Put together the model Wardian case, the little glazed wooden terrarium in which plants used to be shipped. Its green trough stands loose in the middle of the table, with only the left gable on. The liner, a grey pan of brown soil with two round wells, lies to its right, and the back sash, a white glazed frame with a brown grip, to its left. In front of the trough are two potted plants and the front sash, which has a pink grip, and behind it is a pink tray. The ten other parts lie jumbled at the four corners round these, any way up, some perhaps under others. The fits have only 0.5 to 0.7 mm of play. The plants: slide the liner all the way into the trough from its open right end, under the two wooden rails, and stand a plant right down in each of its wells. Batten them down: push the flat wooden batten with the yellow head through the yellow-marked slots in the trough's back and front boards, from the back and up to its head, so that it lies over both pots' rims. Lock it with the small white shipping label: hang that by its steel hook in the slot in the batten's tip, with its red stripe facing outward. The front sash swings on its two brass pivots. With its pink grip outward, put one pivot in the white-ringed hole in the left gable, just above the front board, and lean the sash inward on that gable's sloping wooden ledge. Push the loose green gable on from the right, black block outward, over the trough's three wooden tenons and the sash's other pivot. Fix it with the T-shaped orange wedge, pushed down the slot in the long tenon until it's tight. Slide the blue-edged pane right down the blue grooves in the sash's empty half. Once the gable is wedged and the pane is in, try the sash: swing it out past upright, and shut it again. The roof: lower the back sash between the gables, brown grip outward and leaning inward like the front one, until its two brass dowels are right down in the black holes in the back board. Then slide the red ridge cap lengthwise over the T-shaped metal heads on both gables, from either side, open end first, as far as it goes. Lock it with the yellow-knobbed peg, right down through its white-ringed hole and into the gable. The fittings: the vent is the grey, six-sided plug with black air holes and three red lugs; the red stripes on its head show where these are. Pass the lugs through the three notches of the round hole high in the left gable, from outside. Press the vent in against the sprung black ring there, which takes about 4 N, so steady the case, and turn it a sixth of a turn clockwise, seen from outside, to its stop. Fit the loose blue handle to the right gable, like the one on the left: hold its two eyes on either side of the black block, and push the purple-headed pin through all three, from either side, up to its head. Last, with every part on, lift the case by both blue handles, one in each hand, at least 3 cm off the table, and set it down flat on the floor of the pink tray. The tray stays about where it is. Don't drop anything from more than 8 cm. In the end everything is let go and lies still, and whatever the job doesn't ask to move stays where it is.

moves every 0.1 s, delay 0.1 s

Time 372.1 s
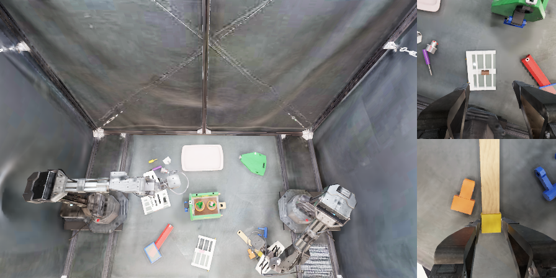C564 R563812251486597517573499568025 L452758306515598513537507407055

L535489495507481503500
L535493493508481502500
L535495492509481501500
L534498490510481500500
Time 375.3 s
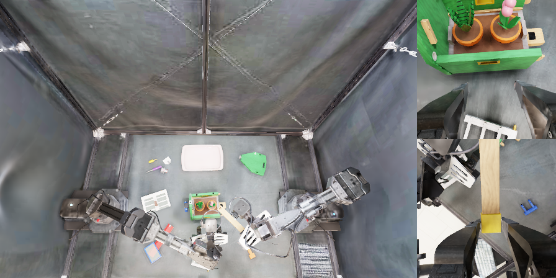C564 R536749270479598501572515567025 L502800280492571570600505508059

R474467520500490507490 L499493521502499498500
R482476512500493505490 L500487516501499497500
R481479514501492504490 L501483510501499497500
R477477517503489505490 L502480504500499496500
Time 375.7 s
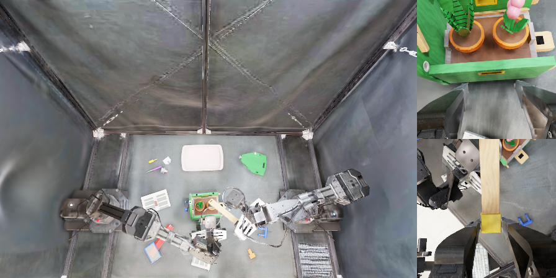C564 R529740277473596500563518576025 L501804285490570571600506508059

R474475522503488506490 L502479502500499496500
R472476525504487506490 L502479502501499496500
R471477525506485506490 L502479502500499496500
R476481520505488505490 L501484502500499497500
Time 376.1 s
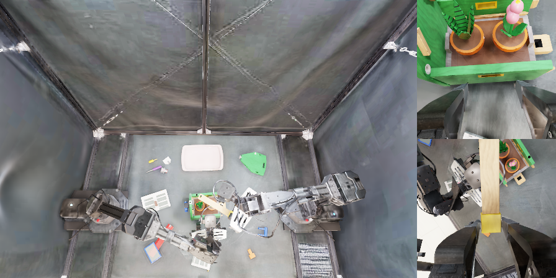C564 R520733285468595501548515587025 L501801285491570571600504508059

R476484521505488505490 L500491501
R474485525506485505490 L500496501
R479487520505489505490
R478489522506488504490
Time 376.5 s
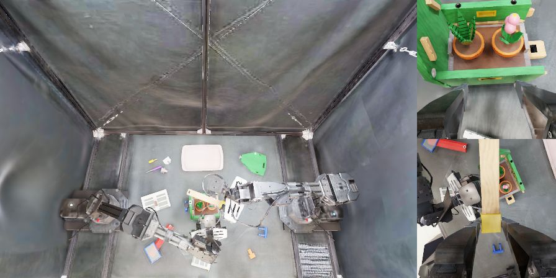C564 R513730294465594503534509594025 L501799285492570571600503509059

R476489525508484504490
R481490519505488503490
R481493522505489503490
R478494525507485502490
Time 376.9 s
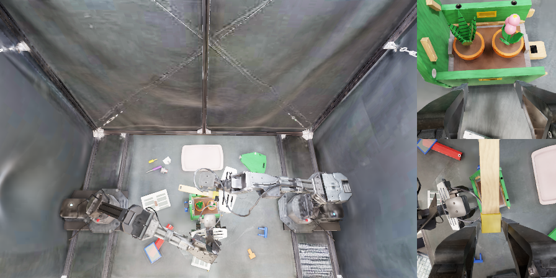C564 R507730301464593505519502598025 L501799285492570571600503509059

R475497529509481502490
R475499533509481501490
R477501533508481501490
R478504532508481500490
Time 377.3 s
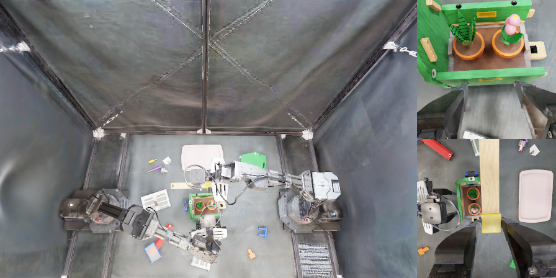C564 R499732311464593507496490599025 L501799285492570571600503509059

R480506532507482499490
R482509531507481498490
R484512531506481498490
R485513530506480498490
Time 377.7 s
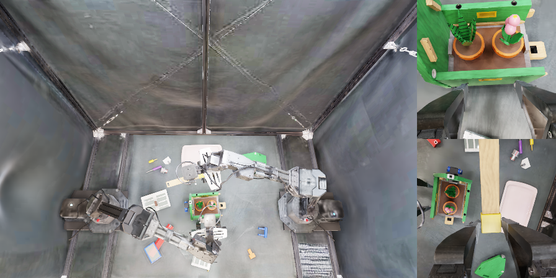C564 R492738324467594508468480593025 L501799285492570571600503509059

R487515529505481498490
R488517528504480497490
R490519527503480497490
R492520526502480497490
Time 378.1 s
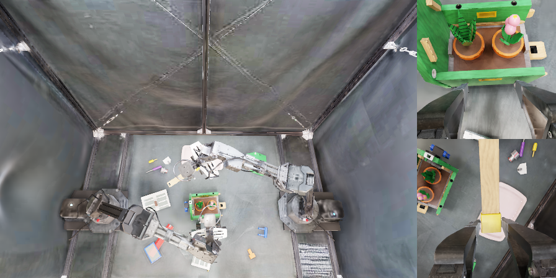C564 R489747333471596507447478582025 L501799285492570571600503509059

R494510516501488499490
R496511516500488499490
R496514518500484498490
R496510512500487499490
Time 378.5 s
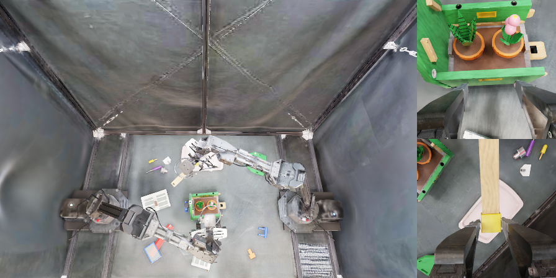C564 R487757341477597503428481567025 L501799285492570571600503509059

R498512515499488499490
R497516516498484499490
R498511511498488500490
R500513513498488500490
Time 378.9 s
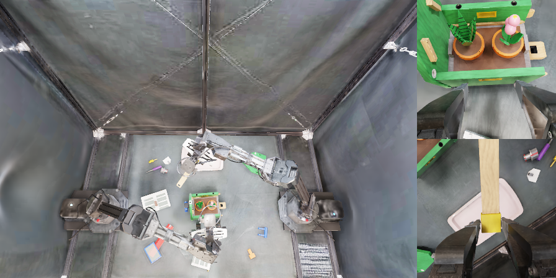C564 R488765348482598499418486555025 L501799285492570571600503509059

R500517514498484499490
R499513510498487500490
R501514512497487500490
R502518512496484500490
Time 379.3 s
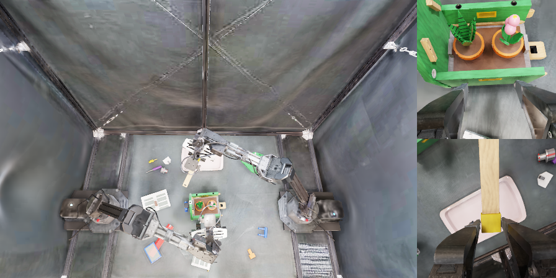C564 R489774352487599494409490540025 L501799285492570571600503509059

R501513509496488500490
R502514509496488501490
R503519508495484501490
R502513506496488501490
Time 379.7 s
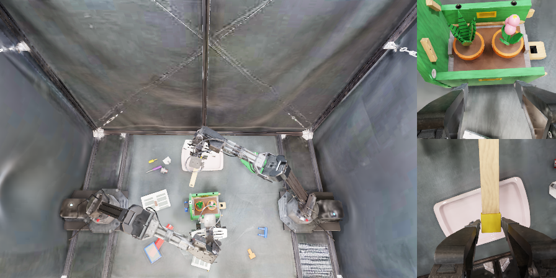C564 R491783356492599487403495522025 L501799285492570571600503509059

R504518505495488500490
R504518503494486501490
R503514502494488501490
R503511500495491501490
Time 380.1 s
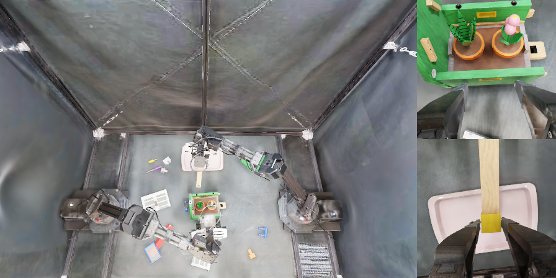C564 R493793358497598481400498507025 L501799285492570571600503509059

R502510498495491502490
R501508496496492502490
R501506497496494502490
R500502495497496502490
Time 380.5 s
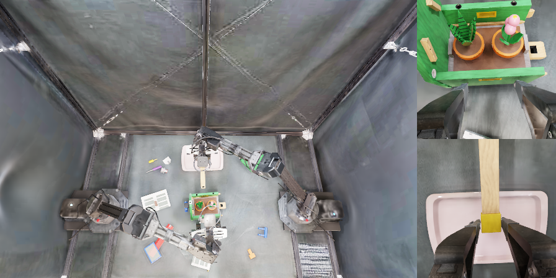C564 R494798357500597476400499498025 L501799285492570571600503509059

R499499492498498502490
R498496490
R497494490499498503490
R496490489500498504490
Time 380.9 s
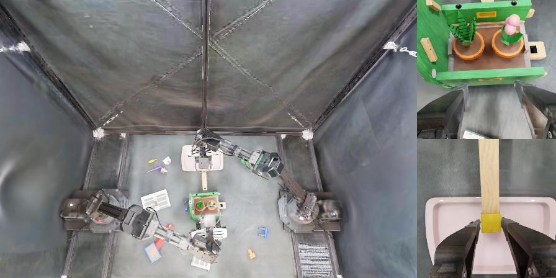C564 R496802356501597474400501497025 L501799285492570571600503509059

R494487488500498504490
R493484490500498504490
R492481493501498505490
R493481493501498504490
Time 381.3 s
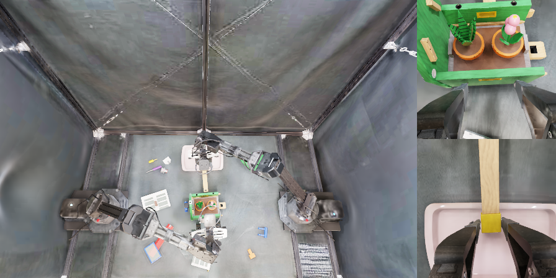C564 R497805355502596473400502497025 L501799285492570571600503509059

R493480495501498505490
R493479495501498505490
R493480495501499504490
R494485496500499503490
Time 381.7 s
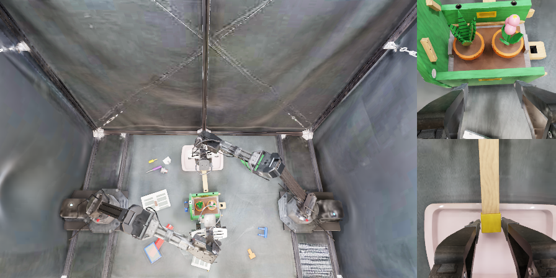C564 R496803354501596474400500496025 L501799285492570571600503509059

R496490497
R497493500
R498496501
R499498501
